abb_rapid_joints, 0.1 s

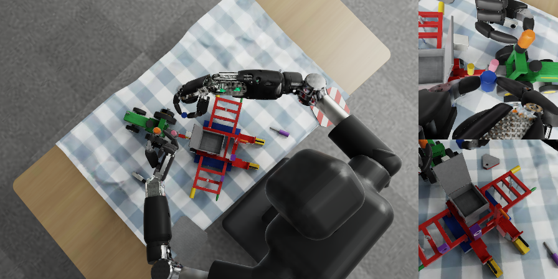R joints -94 -33 54 -56 -14 19 34, 474 45 164, -21 69 -70, 90 41 13, 18, tips 17 30 144, 0 74 138, -2 40 81, -17 39 79, -33 39 78. L joints -74 51 -68 -67 -100 42 37, 489 146 152, 89 -46 -3, -46 -89 0, 29, tips 5 27 146, 21 80 137, 14 40 79, 28 40 75, 44 41 72. Camera 292 112 1104, 7 -7 -99, -70 -72 0
T_ROB_R: MoveAbsJ [-93.9,-33.1,53.5,-55.9,-14.2,19.0,34.0], vmax, fine, tool0;
T_ROB_R: g_MoveTo 17.6;
T_ROB_R: Set_thumb [17.3,29.7,143.9];
T_ROB_R: Set_index [-0.1,73.5,138.0];
T_ROB_R: Set_middle [-2.1,39.9,81.3];
T_ROB_R: Set_ring [-16.7,38.9,79.2];
T_ROB_R: Set_little [-33.1,39.4,78.4];
T_ROB_L: MoveAbsJ [-73.9,51.0,-68.1,-67.4,-99.8,42.2,36.7], vmax, fine, tool0;
T_ROB_L: g_MoveTo 29.4;
T_ROB_L: Set_thumb [5.2,27.3,145.8];
T_ROB_L: Set_index [20.6,79.8,136.7];
T_ROB_L: Set_middle [13.7,40.4,79.0];
T_ROB_L: Set_ring [28.0,39.8,75.2];
T_ROB_L: Set_little [44.2,40.5,72.0];

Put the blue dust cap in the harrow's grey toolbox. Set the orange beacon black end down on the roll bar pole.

T_ROB_R: MoveAbsJ [-94.8,-34.5,53.8,-58.2,-13.7,19.2,34.9], vmax, fine, tool0;
T_ROB_R: g_MoveTo 0.0;
T_ROB_R: Set_thumb [17.3,29.6,144.0];
T_ROB_R: Set_index [-0.2,74.3,138.3];
T_ROB_L: MoveAbsJ [-70.6,51.3,-63.4,-69.5,-103.4,40.3,36.3], vmax, fine, tool0;
T_ROB_L: g_MoveTo 36.1;
T_ROB_L: Set_thumb [5.2,27.6,145.8];
T_ROB_L: Set_index [20.6,79.5,136.6];
